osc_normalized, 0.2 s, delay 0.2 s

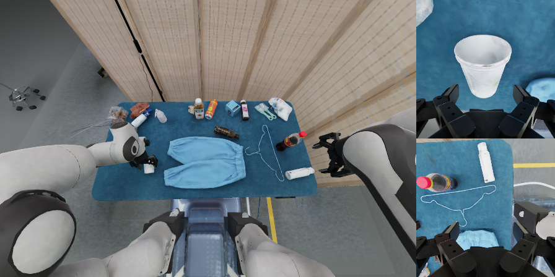R 356 -432 366, -1 2 -100, -100 2 1, 85. L 355 356 63, -40 -7 -91, 14 -99 1, 85. Camera 231 -3 853, 38 0 -93, 2 -100 1

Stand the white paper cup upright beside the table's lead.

[0.000, 0.000, 0.000, 0.000, 0.000, 0.000, -1.00, -0.001, -0.001, -0.048, -0.002, 0.000, -0.006, -1.00]
